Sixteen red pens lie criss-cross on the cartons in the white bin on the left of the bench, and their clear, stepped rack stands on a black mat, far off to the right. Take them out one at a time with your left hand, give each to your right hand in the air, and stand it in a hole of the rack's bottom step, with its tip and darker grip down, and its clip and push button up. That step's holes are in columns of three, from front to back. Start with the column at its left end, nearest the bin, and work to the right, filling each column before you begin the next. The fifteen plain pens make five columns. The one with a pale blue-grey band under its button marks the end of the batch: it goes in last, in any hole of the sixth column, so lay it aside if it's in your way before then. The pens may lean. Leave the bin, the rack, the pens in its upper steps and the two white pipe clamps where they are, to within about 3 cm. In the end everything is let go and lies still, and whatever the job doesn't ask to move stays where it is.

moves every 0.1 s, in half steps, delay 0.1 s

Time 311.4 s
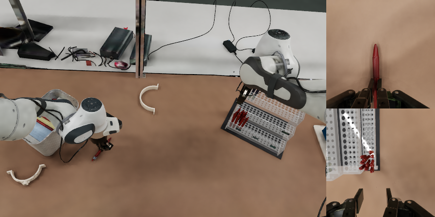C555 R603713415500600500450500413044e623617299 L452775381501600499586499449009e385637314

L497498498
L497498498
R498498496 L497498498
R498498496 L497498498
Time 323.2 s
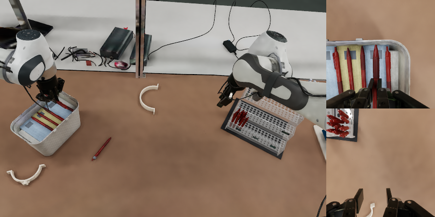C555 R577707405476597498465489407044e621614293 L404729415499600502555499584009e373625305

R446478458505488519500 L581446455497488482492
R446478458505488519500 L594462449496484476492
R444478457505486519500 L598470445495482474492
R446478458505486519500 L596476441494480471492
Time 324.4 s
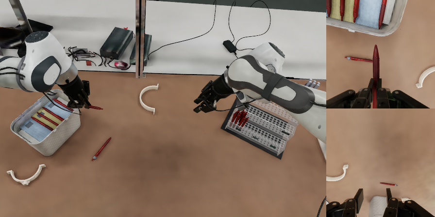C555 R547700392445584496488488401044e620610284 L445717400530596501529490595009e377619296

R440478459509488520500 L587484448496478472492
R440480459509488520500 L587484448493478473492
R440482459510490518500 L585486448493476473492
R440482459510490518500 L586484449493476473492
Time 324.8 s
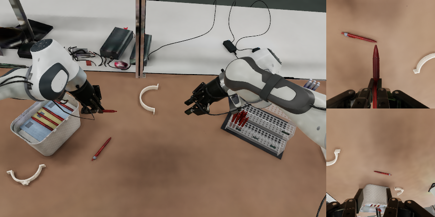C555 R537697388436577496495491401044e619610283 L460716394541591501518491598009e378618294

R440484459510490518500 L585484451493476473492
R439486461510490518500 L584484450492478474492
R439488461510490518500 L581484451490478473492
R437494465509492517500 L580484452490478473492
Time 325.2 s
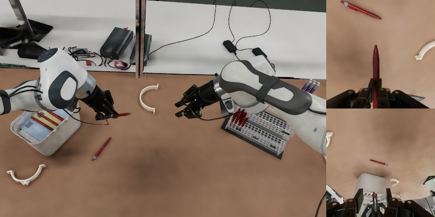C555 R527696384429570496501495400044e618610282 L475714388552586501509494599009e380618293

R436498466510494515500 L580486457490478473492
R437502469509494512500 L579488459491478476492
R437512474507496509500 L575492461492482481492
R440518480504496505500 L566494467495484485492
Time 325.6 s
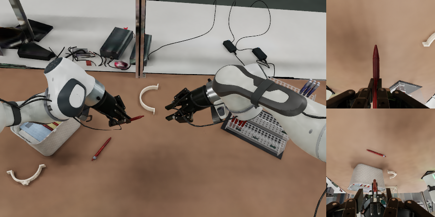C555 R518696380424565496504499400044e616610281 L488712381560580501500498600009e382617292

R445524486 L558496474496488488492
R459520494 L537500485498490492492
R463522499 L519502495497492493492
R466520503 L505502503499492495492
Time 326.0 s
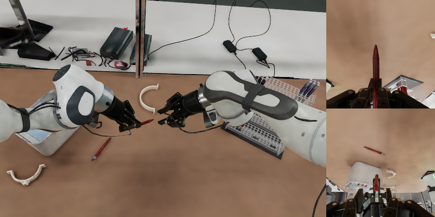C555 R513699378424565497504500400044e615610282 L495712377562578502498499600009e384618292

R465518504 L500500507499492495492
R464516506 L500500507499492495492
R468508506 L500500507499494495492
R468506506 L500502504500496496492
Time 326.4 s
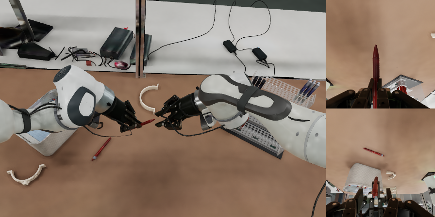C555 R511702377425566497504500400044e614611284 L495711378563578502496500600009e384618292

R467504508
R464504509
R463506508 L497502498
R466502510 L496500495
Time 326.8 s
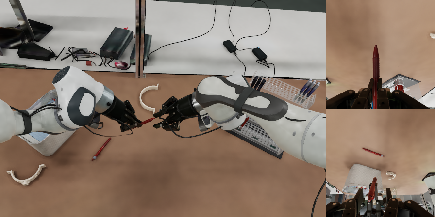C555 R509704377425566497504500400044e613612285 L495712378564577503495500600009e384618292

R470500510 L498498496
R475496511 L497498498
R478494510 L497498498
R478494510 L497498498
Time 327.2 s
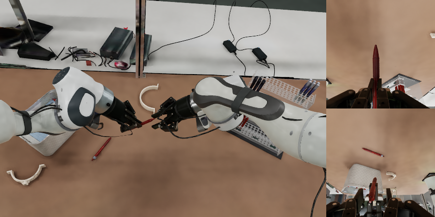C555 R508704377425566497504500400044e613612286 L495712378564577503495500600009e384618292

R479494508 L497498498
R481496508 L497496498
R489498507 L498496499
R494500506 L498496499
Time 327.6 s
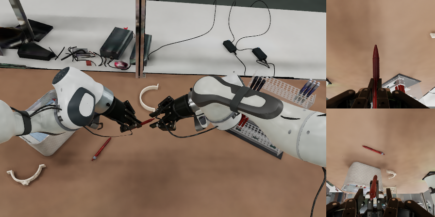C555 R505704377424564496505500400044e612613287 L495712378564577503495500600009e384618292

L498496499
R503498502 L498498499
R505498499 L498498499
R504498498
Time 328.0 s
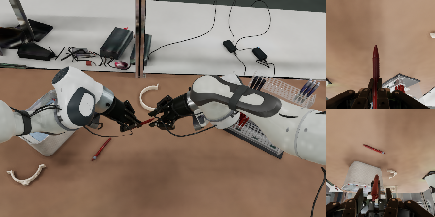C555 R505704378423564496505500400044e612613288 L495712378564577503495499600009e384618292

R503498495
R503498495
R503498495
R503498495
R505498496
R505498496500500500460
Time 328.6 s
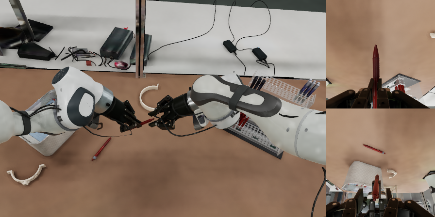C555 R505704378423564496505500400044e612613288 L495712378564577503495499600009e384618292

R505498496500500500460
R503498495500500500460
R503498495500500500474
R503498495500500500490
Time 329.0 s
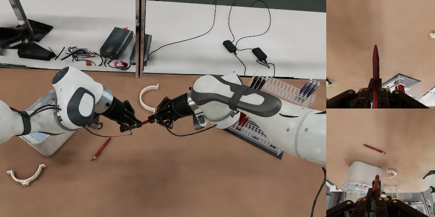C555 R505704379423564496505500400009e612613288 L495712378564577503495499600009e384618292

R503498495500500500491
R503498495500500500491
R503498495500500500491
R503500495
R503500495
R503500495
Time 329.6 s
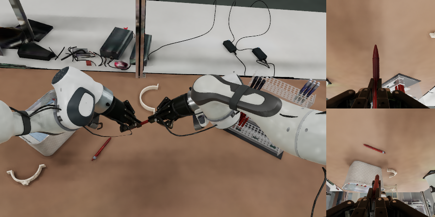C555 R505704378423564496505500400009e612613288 L495711378564577503495499600009e384618292

R502500497
hold
hold
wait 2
L497502501500498500515
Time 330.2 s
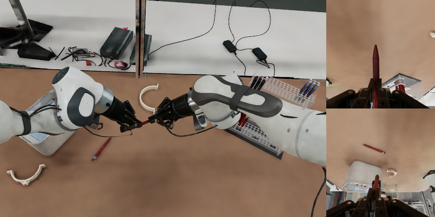C555 R505704378423564496505500400009e612613288 L495711378564577503496499600009e384618292

L497502501500498500515
L488492500500498500515
L481480500500498500506
R526486507 L469472498
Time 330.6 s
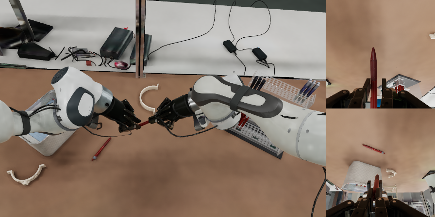C555 R506704378423564496505500400009e613612287 L494712379564577504495499600023e384617291

R552474510 L458470496
R550476509 L464476494
R569478513498504492491 L462484493502504501500
R578484514495506485491 L462490493501508503500
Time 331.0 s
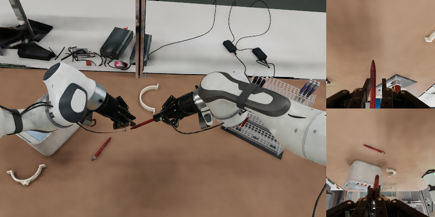C555 R512700379423563496504500400009e615611284 L488708380564577505493500600023e382615289

R591488515492508479491 L459494494502508504500
R572492513491506480491 L468496495503508502500
R575494515490510478491 L465498496506510506500
R580498518489512472491 L464500494507512509500
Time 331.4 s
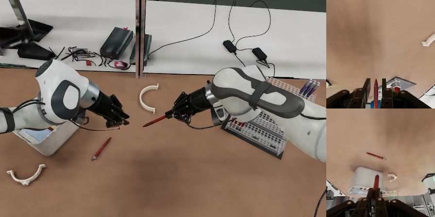C555 R523697381428569497502497400009e617610281 L482708380562578504494500600023e380614287

R591500520486516468491 L457502498507514511500
R571498517489514475491 L464502497507512511500
R574494521489514475491 L459506499508514514500
R579496524489516472491 L456510499509516517500
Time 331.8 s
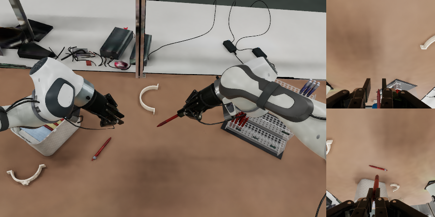C555 R534697382436577497496493400009e618609278 L478708381561580503496498600023e379613286

R593496528489518468491 L451512501509516520500
R570494528491514476491 L460508501509514517500
R572490532491514476491 L460508501509514517500
R575490534493516473491 L457510502509516517500
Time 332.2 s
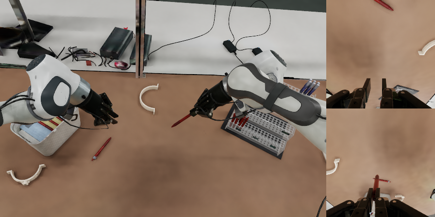C555 R547697384447584497488489401009e620608276 L471710382555583503501496600023e378613285

R588490539491518469491 L451512501508518519500
R568490534494516475491 L460510501507516516500
R570488535494516475491 L457510502507516516500
R579490536495518474491 L456510504509516517500
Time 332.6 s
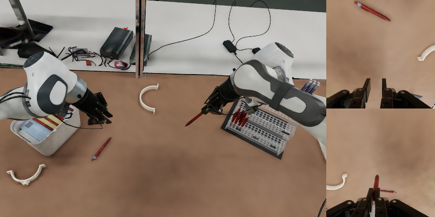C555 R557696386456590497481488403009e621608275 L466711383551586502505494600023e377613285

R591490538494520468491 L451512503510518518500
R572490536497518475491 L460510501507514516500
R573488537497518475491 L458510500507516516500
R578490537496518472491 L454510503508516519500
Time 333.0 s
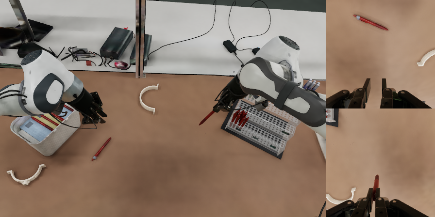C555 R570696389468595498471488405009e622608276 L459713384545589502510493599023e377612284

R590490540496520467491 L449512504508518519500
R571490538499518474491 L460508504507516516500
R573490542499518474491 L458508503507516516500
R579492543500520472491 L456510504508518519500
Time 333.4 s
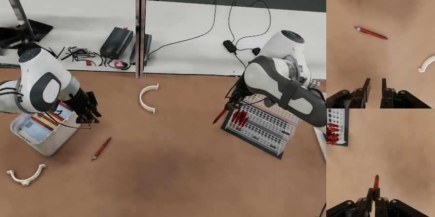C555 R581695391480598498463491408009e622608276 L453714385540592502515492599023e376612284

R592490546498522468491 L450512505508518519500
R570492542499518474491 L460508504507516516500
R573492546501516479491 L457508505507516516500
R578496549501514482491 L455508505506518517500
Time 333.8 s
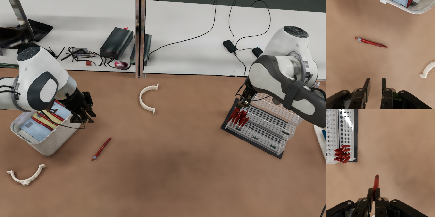C555 R592693392491600498456495411009e623608276 L448716385535594502519491598023e375612284

R592496553501514479491 L449510504505520519500
R576498548500510484491 L457508505504516516500
R575498550500508488491 L458506508506516517500
R577500554501506491491 L457508509506518517500
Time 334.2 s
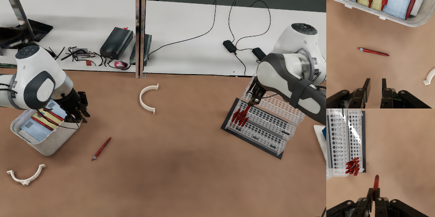C555 R604692394497600499451498413009e624608276 L442717386530595501524492597023e375612284

R590500556500502493491 L453508509506520517500
R576502555500500493491 L461506507505518515500
R580506557499498495491 L459506510504518516500
R583510559499498495491 L456508511506518517500
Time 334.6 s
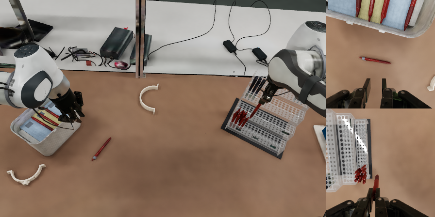C555 R616691397498600500449498414009e626608277 L435719387524597500530492595023e374612285

R592514560499498495491 L452508511505520519500
R575514557500498493491 L462506510504516516500
R557540557500498493491 L459508510504518516500
R539566559500498493491 L455508513503518518500
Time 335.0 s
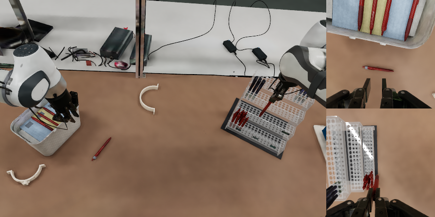C555 R627692399497600499449498414009e628609280 L429720388518598500534494594023e374612285

R531586561500498493491 L450510514503520518500
R521602562501498494491 L448512517502520520500
R513612557501498494491 L448512517502522520500
R505612550502498492491 L449512518502522520500
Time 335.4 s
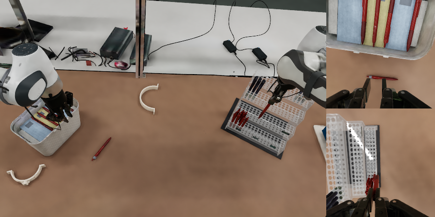C555 R628701403497600498449497414009e628610285 L422722388512599500539496592023e373612285

R503586542502498492491 L465510519502518515500
R501574538502498492491 L467510520503516514500
R497564536504498493491 L470512519502516513500
R497560536504498493491 L470514519502516513500
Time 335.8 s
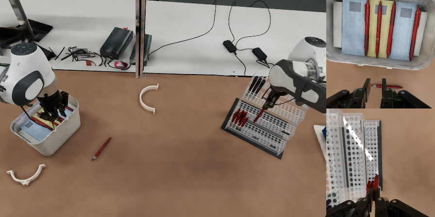C555 R628713405497600498449496414009e629612290 L416723389506600500544498590023e373612285

R497558536504498493491 L473514519501514510500
R498548534502498492491 L480514518501512510500
R499544532502498492491 L482514517502512508500
R499540532502498492491 L484512516502512508500
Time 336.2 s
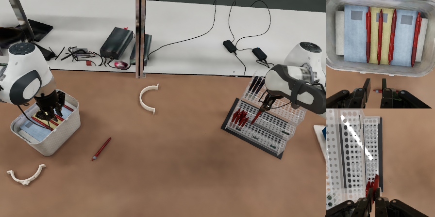C555 R627719406497600498449496414009e629613292 L412723390504600499545499589023e372612286

R501538533504500493491 L484512516502512508500
R501540533504500493491 L484512516502510508500
R501540533504500493491 L484512516500510507500
R499542532502500492491 L484512516501510505500
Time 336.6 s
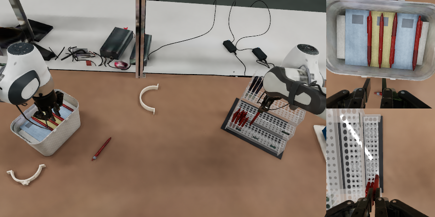C555 R627722406497600498449497414009e629614294 L410724390503600499546499589023e372612286

R499536532502500492491 L488512516501510505500
R500530531502500492491 L492512514501510505500
R500526531504500493491 L497510512501510505500
R502522532504500493491 L499510513501510505500
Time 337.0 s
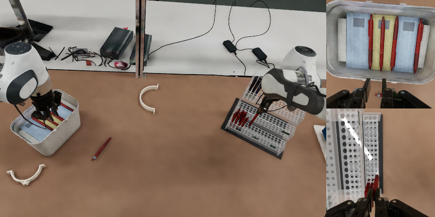C555 R627723406497600498450496414009e629614295 L408724390503600499546500589023e372613286

R503520530504500493491 L501510514503510507500
R501520529502500492491 L501510514503510507500
R501520526501502494491 L503508514501508505500
R499514521 L507506511501506503500
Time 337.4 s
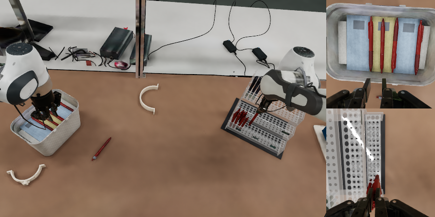C555 R627725408499600499450499413009e629615296 L407725390500600499549501587023e372613286

R501506517 L509502512
R504498512 L507498511
R505494508 L504498509
R504492500 L500498504
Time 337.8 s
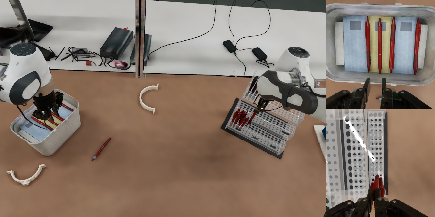C555 R627727411500600499449499414009e628616298 L409726392500600500550500587023e372613288

R500494496
R500498493
R498498492
R500498493
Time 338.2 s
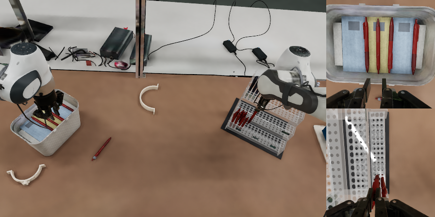C555 R627726411500600499449500414009e628616298 L409725392500600500550500587023e372614288

R500498493
R500498496
R500498496
R499498497
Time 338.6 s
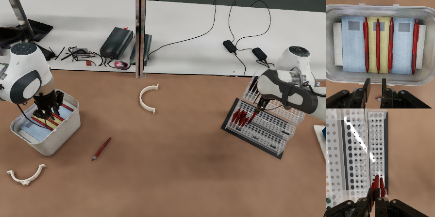C555 R627726411500600499449499414009e628616298 L409726392500600500550500587023e372614288

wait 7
R497500501 L477512512
R495502501 L454524526
R493504503 L450526528
R490506505 L445546537
R490508508 L455554540
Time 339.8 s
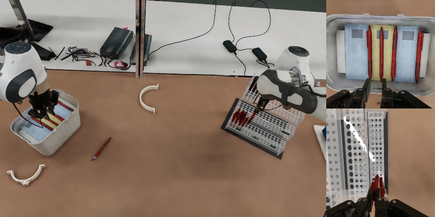C555 R626726411500600499449499414009e628616298 L401728394499600498549502587023e371614290

R490510508 L468552541
R492512509 L481554535
R493514512 L493550531
R493516512 L498546527
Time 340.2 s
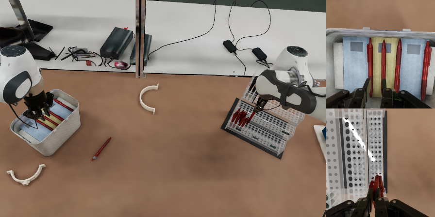C555 R625726410500600499449499414009e628616298 L396736397500600498549502587023e370617294

R493516515 L502540524
R493518515 L503534523
R495518516 L504530521
R495520516 L503526518505502499500
